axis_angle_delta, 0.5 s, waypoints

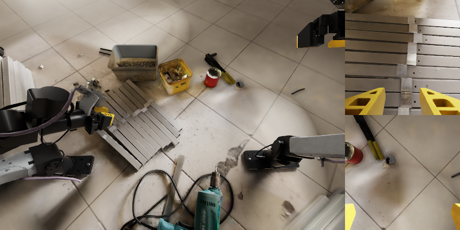R 272 -438 311, 49 1 -87, 2 -100 -1, 94. L 163 224 116, 52 -53 -67, -68 -73 4, 32. Camera -82 -4 559, 47 -2 -88, -3 -100 1

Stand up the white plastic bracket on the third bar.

left position: -0.3 -0.8 -2.6; rotation: 0.01 -0.95 -0.31 0.9; gripper: 3.1
